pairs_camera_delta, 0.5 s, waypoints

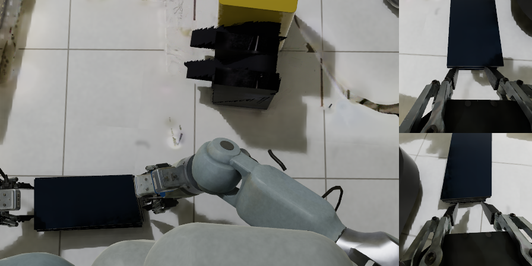R -125 134 1374, -54 24 81, -19 -97 16, 56. L -360 151 1365, 55 11 83, 5 99 -16, 56. Camera 1434, 0 -16 -99

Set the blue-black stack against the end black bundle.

R: position x=+14 y=-6 z=-8 rotation rx=+0.2 ry=-1.8 rz=+0.8 grip=-1 | L: position x=+37 y=-15 z=+0 rotation rx=+0.0 ry=+1.6 rz=+1.1 grip=+1
